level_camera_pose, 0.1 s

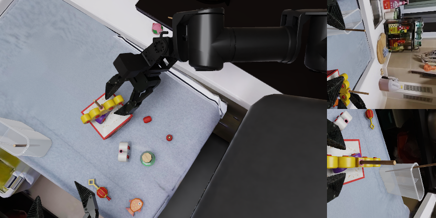R -144 786 193, -65 65 -40, -52 0 85, 45. L -242 670 -21, -36 17 92, 93 0 37, 84. Camera 926, 0 97 22, 100 0 0
R464696298435565460448500585045 L439668245464517592593500537084

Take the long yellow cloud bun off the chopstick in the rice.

R463696298435565460448500585044 L439668245464518591593500537084
